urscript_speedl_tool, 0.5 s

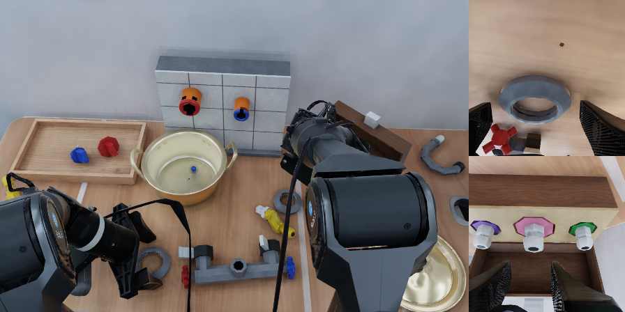R 217 594 516, 51 70 50, -70 0 72, 40. L -149 684 330, 46 88 12, -25 0 97, 87. Camera 702, 0 77 64, 100 0 0

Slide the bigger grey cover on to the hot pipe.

speedl(in_tool([0.000, 0.000, 0.000, 0.00, 0.00, 0.00]), a=5) # right
rq_move(143) # right
speedl(in_tool([0.000, -0.001, 0.000, 0.01, 0.00, 0.00]), a=5) # left
rq_move(183) # left
